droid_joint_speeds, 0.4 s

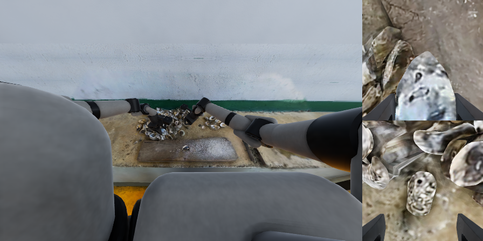R joints -37 9 -44 -72 15 55 -25, 595 8 56, 26 36 -90, 79 -61 -1, 55. L joints -57 53 -72 -87 3 -9 -64, 460 174 111, -17 -34 -93, -90 43 1, 43. Torso joints 347. Base. Camera 66 60 612, 70 0 -72, 0 -100 0

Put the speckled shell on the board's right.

[-0.01, -0.07, 0.00, 0.07, -0.03, 0.00, 0.04, 0.52, 0.00, 0.04, -0.02, -0.03, 0.04, 0.01, 0.05, 0.99, 0.000, 0.000, 0.000, 0.000]
